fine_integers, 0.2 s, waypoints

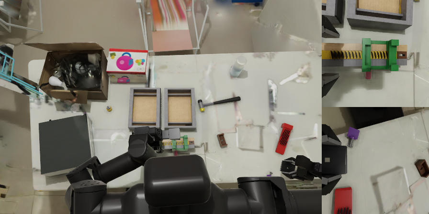R 146 -553 69, 20 46 -86, 92 -39 1, 52. L 280 34 94, 0 -26 -97, -100 0 0, 64. Camera 36 23 1308, 33 0 -94, -3 -100 -1
14575,-55340,6871,-23210,-15463,-6369,5170,27960,3368,9358,20827,-20779,2774,6355

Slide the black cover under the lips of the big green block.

14405,-55435,6774,-23209,-15445,-6307,1063,27973,3368,9364,20833,-20781,2749,6414
